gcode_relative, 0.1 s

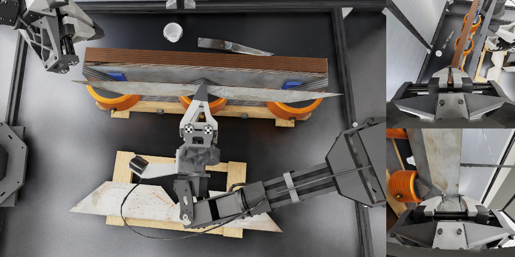R 91 -34 223, 99 -7 11, -10 5 99, 43. L 197 149 264, 23 -62 -75, -96 -27 -8, 0. Camera -129 -23 805, 26 1 -97, -1 -100 -1

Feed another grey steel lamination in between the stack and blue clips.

T1 G91 G1 X2.7 Y-0.2 Z-0.2 A-0.1 B-1.3 C0.1 S30.2
